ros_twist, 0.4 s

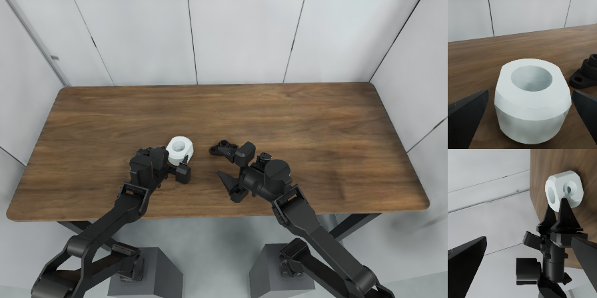R 235 -36 175, 62 77 -15, -29 5 -95, 85. L 336 121 65, 86 -39 -32, -41 -91 -1, 85. Camera -135 -30 819, 54 -2 -84, -3 -100 0

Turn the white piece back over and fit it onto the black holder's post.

right_twist: {linear: {x: 0.000, y: 0.000, z: 0.000}, angular: {x: 0.00, y: 0.00, z: 0.00}}
right_gripper: {position: 0.086}
left_twist: {linear: {x: -0.023, y: 0.012, z: 0.008}, angular: {x: 0.00, y: 0.01, z: 0.00}}
left_gripper: {position: 0.086}
